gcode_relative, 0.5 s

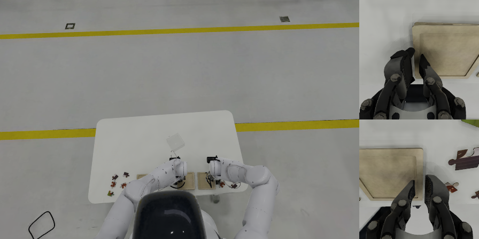R 388 -255 14, 0 0 -100, -5 -100 0, 15. L 400 -26 19, 1 2 -100, -2 -100 -2, 6. Camera 27 -28 1445, 50 -2 -87, -7 -100 -1

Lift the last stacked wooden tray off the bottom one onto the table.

T1 G91 G1 X0.6 Y0.7 Z7.3 A0.1 B0.0 C0.7 S18.0
T2 G91 G1 X-0.6 Y3.6 Z5.9 A0.0 B0.0 C0.0 S0.0
